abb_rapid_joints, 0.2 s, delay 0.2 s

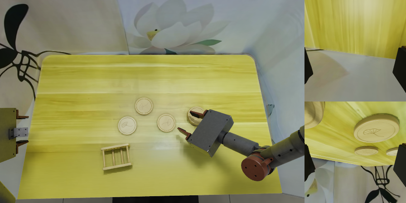R joints 0 97 -61 -101 -5 51 -39, 421 -107 73, 47 59 -65, -78 62 0, 72. L joints 62 98 -94 -120 15 130 90, 385 455 146, 29 1 -96, -96 -1 -29, 72. Camera 273 50 771, 31 -3 -95, -1 -100 3
T_ROB_R: MoveAbsJ [-0.4,97.1,-60.8,-100.6,-4.5,51.5,-39.0], vmax, fine, tool0;
T_ROB_R: g_MoveTo 72.0;
T_ROB_L: MoveAbsJ [61.6,98.3,-94.4,-119.5,14.6,129.7,89.6], vmax, fine, tool0;
T_ROB_L: g_MoveTo 72.0;

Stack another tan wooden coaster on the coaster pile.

T_ROB_R: MoveAbsJ [-1.9,99.5,-58.4,-97.2,-4.4,48.4,-42.2], vmax, fine, tool0;
